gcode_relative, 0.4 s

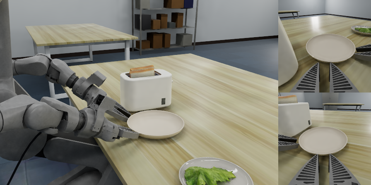R 370 -126 29, 82 29 -50, 33 -94 -1, 30. L 406 15 26, 67 -53 -52, -63 -78 -1, 29. Camera 37 -877 483, 41 85 -34, 90 -43 0

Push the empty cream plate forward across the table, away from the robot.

T1 G91 G1 X41.5 Y-22.5 Z-0.7 A0.2 B-1.1 C-3.7 S31.0
T2 G91 G1 X40.7 Y-22.8 Z-0.7 A-1.7 B-2.7 C4.3 S31.1
